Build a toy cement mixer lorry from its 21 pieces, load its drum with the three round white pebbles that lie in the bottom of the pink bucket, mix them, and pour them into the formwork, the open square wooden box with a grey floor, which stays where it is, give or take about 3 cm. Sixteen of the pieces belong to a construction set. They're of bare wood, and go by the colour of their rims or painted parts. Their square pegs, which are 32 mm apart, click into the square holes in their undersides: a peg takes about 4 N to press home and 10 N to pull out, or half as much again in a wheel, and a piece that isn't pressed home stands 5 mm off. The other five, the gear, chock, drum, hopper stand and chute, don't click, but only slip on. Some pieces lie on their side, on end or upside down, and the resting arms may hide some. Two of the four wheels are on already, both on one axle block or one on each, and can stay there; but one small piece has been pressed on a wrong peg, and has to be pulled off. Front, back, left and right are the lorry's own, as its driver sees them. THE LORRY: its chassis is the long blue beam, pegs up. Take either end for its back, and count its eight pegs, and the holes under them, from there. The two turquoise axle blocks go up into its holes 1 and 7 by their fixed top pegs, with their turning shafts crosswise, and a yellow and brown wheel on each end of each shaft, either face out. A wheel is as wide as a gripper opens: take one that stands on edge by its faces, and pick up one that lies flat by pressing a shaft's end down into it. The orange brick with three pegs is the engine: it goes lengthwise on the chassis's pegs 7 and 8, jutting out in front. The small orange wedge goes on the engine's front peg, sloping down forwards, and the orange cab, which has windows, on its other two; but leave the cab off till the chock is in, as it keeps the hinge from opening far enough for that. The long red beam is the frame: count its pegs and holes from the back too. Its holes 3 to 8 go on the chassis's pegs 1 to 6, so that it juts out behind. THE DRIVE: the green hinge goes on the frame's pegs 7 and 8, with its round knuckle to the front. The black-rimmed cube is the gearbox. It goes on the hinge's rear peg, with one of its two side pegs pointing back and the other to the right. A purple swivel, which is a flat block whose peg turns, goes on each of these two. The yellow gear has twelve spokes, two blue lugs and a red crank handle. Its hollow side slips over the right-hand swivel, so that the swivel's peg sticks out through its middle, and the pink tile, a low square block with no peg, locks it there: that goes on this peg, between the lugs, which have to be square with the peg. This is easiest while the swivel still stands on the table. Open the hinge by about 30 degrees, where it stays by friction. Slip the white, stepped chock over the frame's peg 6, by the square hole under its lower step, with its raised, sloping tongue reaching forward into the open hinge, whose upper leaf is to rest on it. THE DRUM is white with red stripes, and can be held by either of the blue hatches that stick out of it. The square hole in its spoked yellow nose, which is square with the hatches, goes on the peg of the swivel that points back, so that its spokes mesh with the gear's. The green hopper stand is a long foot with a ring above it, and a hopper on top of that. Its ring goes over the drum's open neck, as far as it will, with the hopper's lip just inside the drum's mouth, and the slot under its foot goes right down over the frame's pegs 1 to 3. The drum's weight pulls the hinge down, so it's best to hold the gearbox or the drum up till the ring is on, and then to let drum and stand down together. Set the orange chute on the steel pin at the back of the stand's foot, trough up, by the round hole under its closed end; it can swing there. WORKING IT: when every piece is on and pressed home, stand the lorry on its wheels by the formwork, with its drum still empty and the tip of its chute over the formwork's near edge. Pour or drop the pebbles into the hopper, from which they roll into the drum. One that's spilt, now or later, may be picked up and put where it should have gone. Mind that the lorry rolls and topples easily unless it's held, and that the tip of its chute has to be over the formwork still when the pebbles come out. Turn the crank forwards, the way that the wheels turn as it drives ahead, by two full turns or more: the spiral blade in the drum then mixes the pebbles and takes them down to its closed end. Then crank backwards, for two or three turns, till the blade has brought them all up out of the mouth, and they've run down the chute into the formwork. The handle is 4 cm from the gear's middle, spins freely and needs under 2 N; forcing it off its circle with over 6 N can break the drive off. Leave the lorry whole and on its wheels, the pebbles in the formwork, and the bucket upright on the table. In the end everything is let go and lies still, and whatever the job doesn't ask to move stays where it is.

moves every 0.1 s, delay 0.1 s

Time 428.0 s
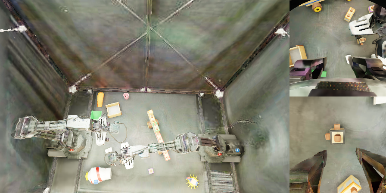C564 R474795282478597494474500596049 L453755311530595502498499600050

R498505489
R498502490
R498499490
R498497490
R498497491
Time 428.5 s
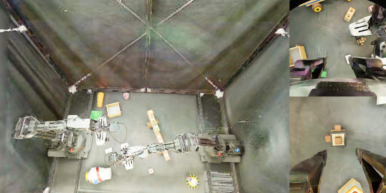C564 R474797282478597494474500596049 L453755311530595502498499600050

R498497491
R498496491
R498497492
R499497496
R498496498
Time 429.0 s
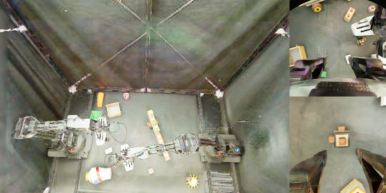C564 R474797280478597494473500596049 L453755311530595502498499600050

R498497500
R499497500
R498496500
R499497501
R499497500
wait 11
R498504500
R496511500
R494516500500501500500
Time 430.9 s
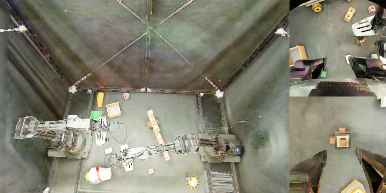C564 R473797280476597494473500596049 L453755311530595502498499600050

R495523500
R498521500
R499520500
R499520500
R499520500
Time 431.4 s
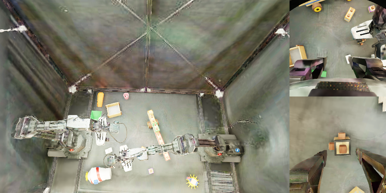C564 R471801279475597494474500597049 L453755311530595502498499600050

R500517500
R500516500500501498500
R499516500
R499516500
R499517499
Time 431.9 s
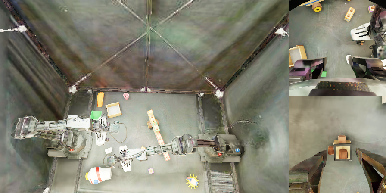C564 R470804279476597494475500597049 L453755311530595502498499600050

R500515500
R501513500
R502511500
R502510500
R502510500
